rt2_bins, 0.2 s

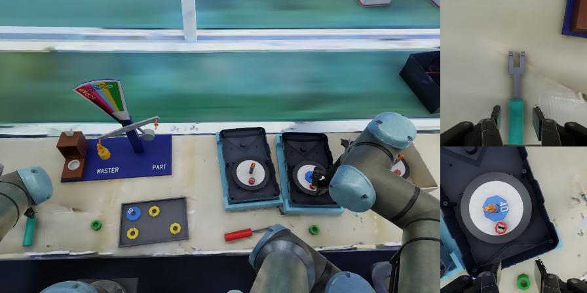R 271 -336 111, 0 0 -100, -42 -91 0, 44. L 242 525 53, 0 0 -100, 19 -98 0, 43. Camera 4 1 799, 53 -5 -85, -3 -100 4

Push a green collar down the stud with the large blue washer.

0 95 134 105 127 128 94 128 128 128 128 128 128 128 133
